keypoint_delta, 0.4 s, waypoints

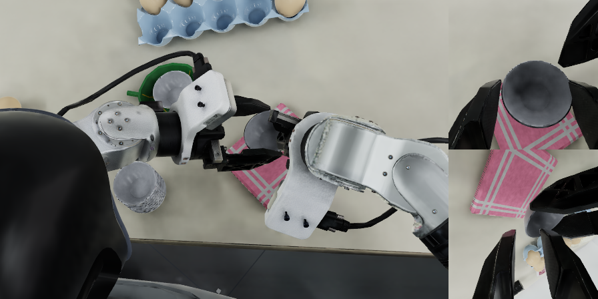R -77 628 278, -38 81 45, -82 -52 25, 20. L -110 642 298, 84 51 18, 21 -1 -98, 56. Camera 727, -22 89 39, 97 24 0

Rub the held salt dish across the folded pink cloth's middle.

R490520514488489506521511496 L500500500498500511502500489
